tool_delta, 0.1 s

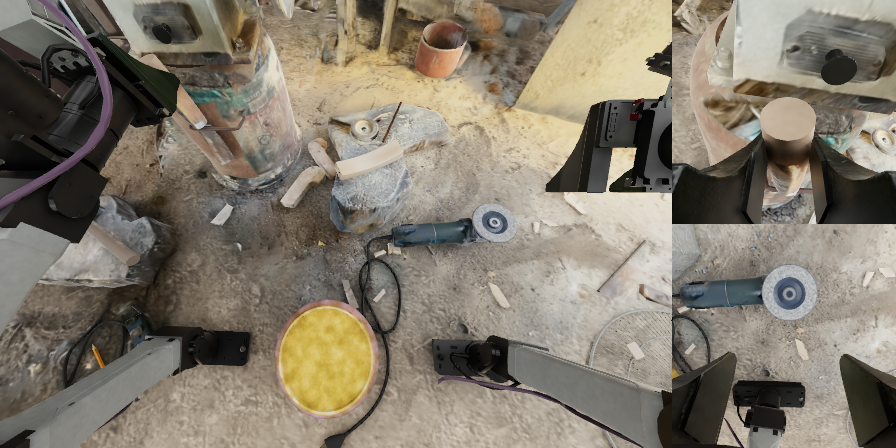R 360 292 170, 1 88 47, 100 0 -2, 87. L -285 254 342, 5 8 100, 98 -21 -4, 32. Camera 612, -2 94 35, 100 2 0

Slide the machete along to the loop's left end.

L496496498502495501468
